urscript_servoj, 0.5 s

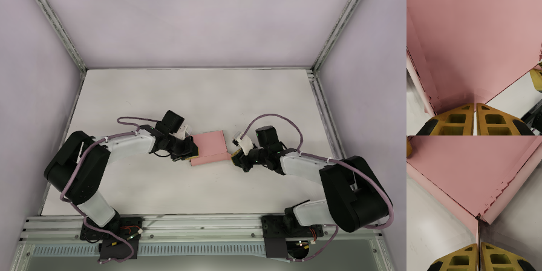R joints 20 81 26 2 -30 -16, 249 -124 35, 30 65 -70, 76 -60 -24, 1. L joints -35 98 52 -17 30 -46, 253 21 52, 3 -64 -77, 4 -77 64, 0. Camera -112 -3 852, 49 -1 -87, -1 -100 0
servoj([0.3500, 1.4170, 0.4462, 0.0264, -0.5271, -0.2821]) # right
rq_move(254) # right
servoj([-0.6165, 1.7112, 0.9109, -0.2943, 0.5246, -0.8049]) # left
rq_move(255) # left

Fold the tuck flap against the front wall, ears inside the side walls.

servoj([0.3002, 1.5967, 0.7677, -0.5265, -0.6585, -0.2769]) # right
rq_move(255) # right
servoj([-0.6186, 1.7145, 0.9139, -0.2988, 0.5217, -0.8104]) # left
